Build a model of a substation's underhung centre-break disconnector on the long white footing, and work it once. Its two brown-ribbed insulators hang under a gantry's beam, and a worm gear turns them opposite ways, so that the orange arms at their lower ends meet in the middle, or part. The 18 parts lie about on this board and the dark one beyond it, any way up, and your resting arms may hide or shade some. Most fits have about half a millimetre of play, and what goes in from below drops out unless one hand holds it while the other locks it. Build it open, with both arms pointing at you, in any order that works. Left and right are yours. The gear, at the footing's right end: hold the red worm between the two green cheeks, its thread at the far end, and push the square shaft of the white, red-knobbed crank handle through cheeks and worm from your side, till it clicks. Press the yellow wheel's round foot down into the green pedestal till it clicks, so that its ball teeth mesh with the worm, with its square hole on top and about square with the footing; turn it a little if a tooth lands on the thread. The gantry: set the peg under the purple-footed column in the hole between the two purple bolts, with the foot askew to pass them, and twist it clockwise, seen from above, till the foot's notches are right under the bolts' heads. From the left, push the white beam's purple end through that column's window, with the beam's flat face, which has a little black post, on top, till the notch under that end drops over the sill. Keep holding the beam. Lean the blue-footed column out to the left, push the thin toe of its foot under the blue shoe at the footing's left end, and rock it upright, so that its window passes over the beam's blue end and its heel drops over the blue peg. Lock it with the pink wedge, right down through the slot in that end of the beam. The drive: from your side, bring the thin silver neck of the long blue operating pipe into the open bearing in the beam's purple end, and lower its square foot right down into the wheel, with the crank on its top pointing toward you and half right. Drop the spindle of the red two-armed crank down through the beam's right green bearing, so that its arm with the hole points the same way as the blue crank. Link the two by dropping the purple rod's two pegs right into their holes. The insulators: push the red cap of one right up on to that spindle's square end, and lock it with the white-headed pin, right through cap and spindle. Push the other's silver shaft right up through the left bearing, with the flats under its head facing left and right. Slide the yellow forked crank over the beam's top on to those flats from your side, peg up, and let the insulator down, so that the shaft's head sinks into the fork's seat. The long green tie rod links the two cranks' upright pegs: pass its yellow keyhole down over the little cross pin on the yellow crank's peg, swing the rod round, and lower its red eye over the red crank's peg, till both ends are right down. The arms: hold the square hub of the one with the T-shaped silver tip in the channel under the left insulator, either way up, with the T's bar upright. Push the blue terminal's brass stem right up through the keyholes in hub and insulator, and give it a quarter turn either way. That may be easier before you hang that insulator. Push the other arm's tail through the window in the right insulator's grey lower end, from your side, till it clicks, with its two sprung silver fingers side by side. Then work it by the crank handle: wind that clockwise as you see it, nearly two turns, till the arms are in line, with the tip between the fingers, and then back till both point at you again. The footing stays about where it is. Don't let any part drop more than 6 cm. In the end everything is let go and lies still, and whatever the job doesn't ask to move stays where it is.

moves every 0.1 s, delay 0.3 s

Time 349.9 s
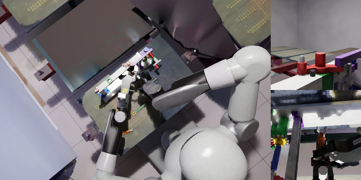C586 R505783289471587539419499442012e594692284 L493794305517498599598497483038e463781164

R496507504500500498490
R498506502
R500503501
R502502501
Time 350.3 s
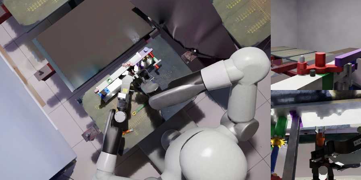C586 R503784291471587540418500442012e592692283 L493794305517498599598497483038e463781165

R501502501
R501502501
R502502500
R502503500
R502502500
R502502500
R502502500
R501502501
R501502501
R501502500
R501502500
R501502500
R499501504
R496501508
R497501507
R498501504
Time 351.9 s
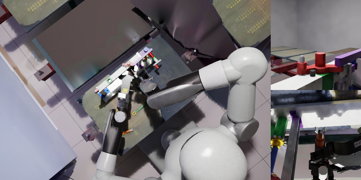C586 R503785291472588540418500442012e590693283 L493794305517498599598497483038e463781165

R498501504
R497501505
R497501505
R497501505
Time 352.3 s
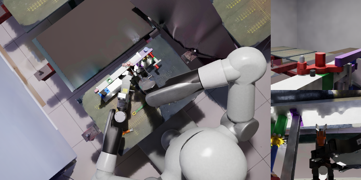C586 R502785293472588540418500442012e590693283 L493794305517498599598497483038e463781165

R498501504
R498501504
R497501505
R498501503
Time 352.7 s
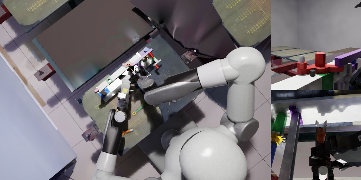C586 R500785295472588540418500442012e589694284 L493794305517498599598497483038e463781165

hold
hold
hold
R499501503501500501490
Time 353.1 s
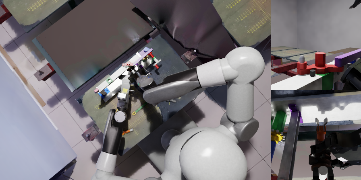C586 R500785296472588540418500443012e589694284 L493794305517498599598497483038e463781165

R497501505503501502490
R497501504503501502490
R497500504503500502490
R496500506503500502490
R497500505502501502490e500505504
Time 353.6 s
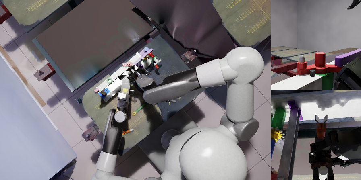C586 R499785297471586543418500443012e588694284 L493794305517498599598497483038e463781165

R498500503e500505505
R499499503
R499499503
R499499503
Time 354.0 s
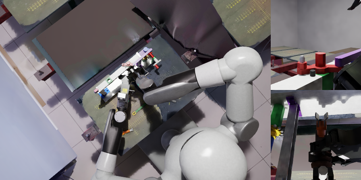C586 R498785298469584545418500443012e588695284 L493794305516498599599497483038e463781165

R499499503
R500499503
R500499503
R499499503
R499499503
R499499503
R499499503
R499499503
R499499503
R498499504502500502490
R497498505504500503490
R497498505503501502490
R498499504 L502499500
R499498505 L503499500
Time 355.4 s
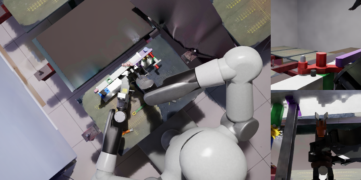C586 R497785298468583546418500443012e588695284 L492794305516498599599497484038e463781164

R499498505 L503499500
R499499504 L503499500
R499498504 L503499500
R499498505 L503499500
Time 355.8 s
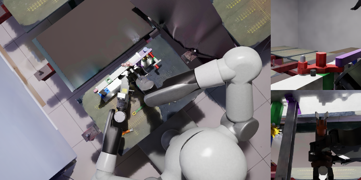C586 R497785298468582547418500443012e587695284 L492794305516498599599497484038e463781164

R499498505 L503499500
R499499504 L503499500
R499499504 L503499500
R499498504 L503499500
R499498505 L503499500
R499498505 L503499500
R499498505 L503499500
R498497505 L503498500
R498497505 L503498500
R499497505 L503498500
R499497505 L503498499
R499497505 L503498499
R499497505 L503498500
R499497505 L503498500
R499497505 L503498500
R499497505 L503498500
R499497505 L503498500
R499497505 L503498500
R499497505 L503498500
R499497505 L503498500
R499497505 L503498500
R499498503 L502499500
R500499501500500500490 L501499500
L501499500500500500514
R499499501 L501499500500500500512
R499499501 L499501500500500500509
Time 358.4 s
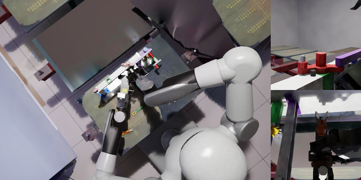C586 R497785298468582547418501443012e587695284 L492794305517498599599497483038e463780164

R499499501 L496506500
L495506501
L495506501
L495507500
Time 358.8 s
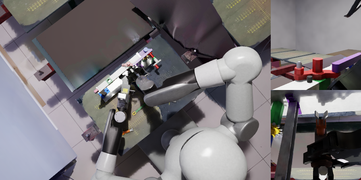C586 R497785298468582547418501443012e587695284 L494792305518497598598497482049e463780164

L495506500
L495506500
L495507500
L495507500
L495507500
L495507500
L495507500
L496505500
L497504500
L498503500
L499503500
L499502500
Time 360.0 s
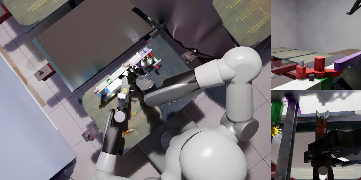C586 R497785298468582547418500443012e587695284 L493793305517497598598497483049e463780165

L499502500
L499502500
L499502500
L499502500
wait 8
R498500502
R497500505
R497500504
R497500505
R496501506
